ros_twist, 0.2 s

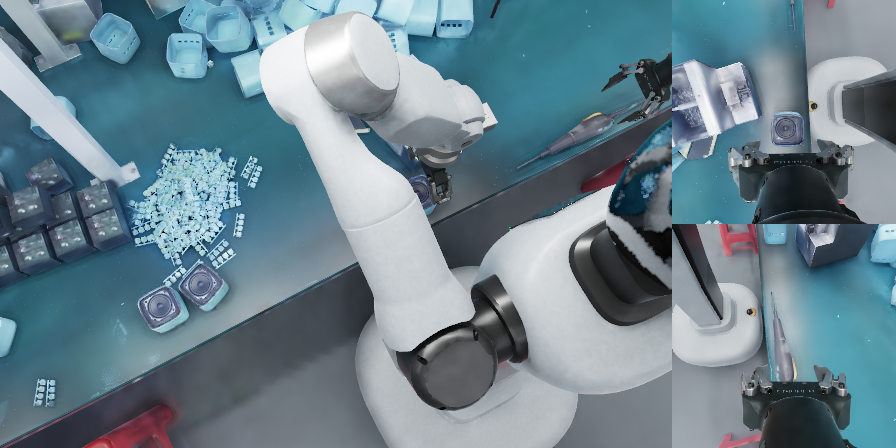R 265 -429 98, 10 42 -90, 99 -14 5, 75. L 291 14 147, 0 0 -100, -100 6 0, 93. Camera 17 353 1317, 23 -12 -97, -46 -89 1

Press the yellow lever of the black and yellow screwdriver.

right_twist: {linear: {x: -0.004, y: -0.010, z: -0.016}, angular: {x: 0.02, y: 0.06, z: 0.17}}
right_gripper: {position: 0.074}
left_twist: {linear: {x: 0.000, y: 0.000, z: 0.000}, angular: {x: 0.00, y: 0.00, z: 0.00}}
left_gripper: {position: 0.093}
